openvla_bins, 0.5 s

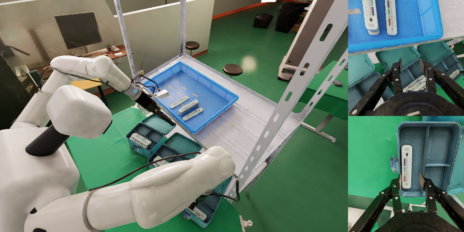R 97 405 805, -6 63 77, 59 -61 54, 43. L -16 35 949, 64 54 55, 39 40 -83, 44. Camera 1047, 0 -69 -72

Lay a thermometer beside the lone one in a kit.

128 128 127 128 128 128 112 138 38 191 183 113 97 113
